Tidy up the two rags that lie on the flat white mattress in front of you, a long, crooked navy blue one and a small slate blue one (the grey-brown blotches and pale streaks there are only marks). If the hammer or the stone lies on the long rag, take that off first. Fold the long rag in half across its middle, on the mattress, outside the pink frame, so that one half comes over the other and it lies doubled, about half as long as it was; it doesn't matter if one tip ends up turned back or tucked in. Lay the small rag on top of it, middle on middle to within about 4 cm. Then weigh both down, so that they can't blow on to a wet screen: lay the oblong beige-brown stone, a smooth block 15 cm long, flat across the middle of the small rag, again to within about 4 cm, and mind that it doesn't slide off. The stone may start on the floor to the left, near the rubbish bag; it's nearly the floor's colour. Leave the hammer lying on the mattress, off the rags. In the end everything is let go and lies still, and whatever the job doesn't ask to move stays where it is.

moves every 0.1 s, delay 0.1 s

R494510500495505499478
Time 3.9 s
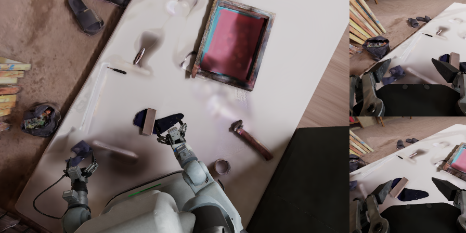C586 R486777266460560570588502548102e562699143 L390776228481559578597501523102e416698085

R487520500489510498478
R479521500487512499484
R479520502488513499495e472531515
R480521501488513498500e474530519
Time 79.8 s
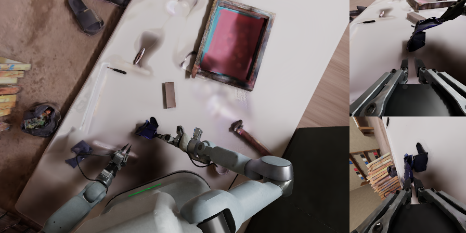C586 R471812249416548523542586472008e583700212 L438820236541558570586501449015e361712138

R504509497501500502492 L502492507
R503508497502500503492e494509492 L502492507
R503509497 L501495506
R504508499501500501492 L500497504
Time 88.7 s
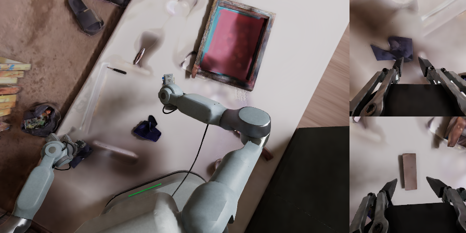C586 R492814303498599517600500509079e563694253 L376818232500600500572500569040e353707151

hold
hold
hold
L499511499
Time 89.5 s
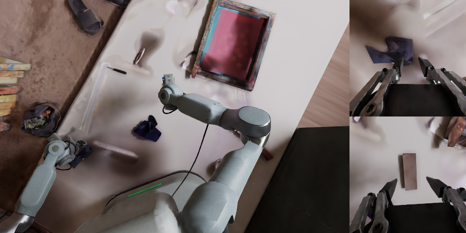C586 R492814303498599517600500509079e563693253 L375824232500600499572500570040e354709153

L501511499e497497508
L499508500
L498508500
L500508501
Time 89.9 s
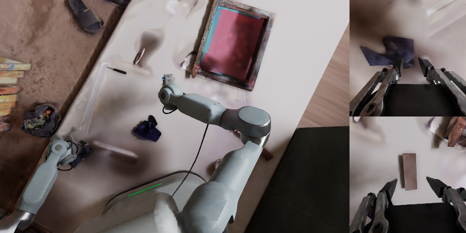C586 R492814303498599517600500509079e563693253 L375828232500600499571500570040e354709155

L501508500
L501507500e498498506
L502504500e497497506
hold
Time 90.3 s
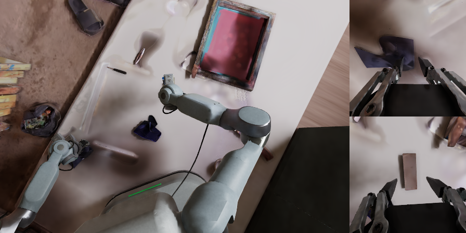C586 R492814303498599517600500509079e563693253 L376831232501600499571500570040e355709157

hold
hold
hold
L499500500500500500460
L500500500500500500460
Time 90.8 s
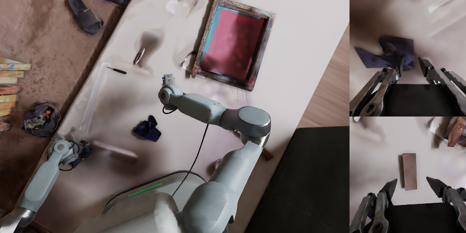C586 R492814303498599517600500509079e563693253 L376831232500600499571500570034e354709157

L500500500500500500472
L500500500500500500492
L500500500500500500492
L500500500500500500492
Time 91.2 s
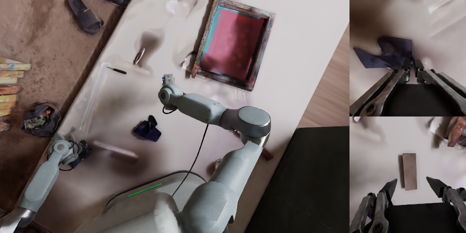C586 R492814303498599517600500509079e563693253 L376831232500600499571500570009e354708157

L508485500
L516470500
L526456503
L531450503
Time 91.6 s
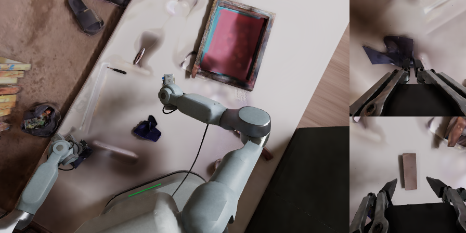C586 R492814303498599517600500509079e563693253 L379823232500600498571501571009e352707156

L535448503501500499492
L538450504
L541457505
L543463505
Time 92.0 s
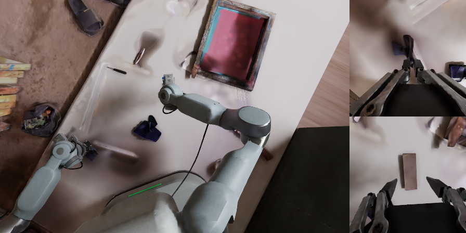C586 R492814303498599517600500509079e563693253 L391804231499600498570502571009e351705155

L542473503
L539480503501500499492e503503518
L537486502e502501521
L536487502
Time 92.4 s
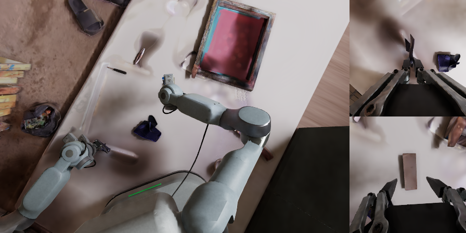C586 R492814303498599517600500509079e563693253 L405795232500600499569501572009e353707159

L537488501
L537488502e508504524
L537488502e501495533
L534487502
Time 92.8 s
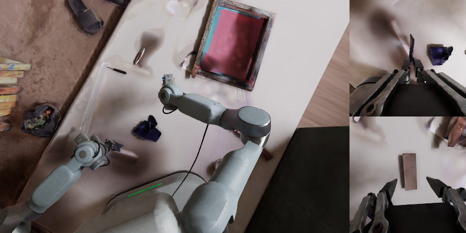C586 R492814303498599517600500509079e563693253 L421790233501600499569501572009e356710170

L535488502
L535488502501500500492
L535489502e507486545
L535491503e511487545
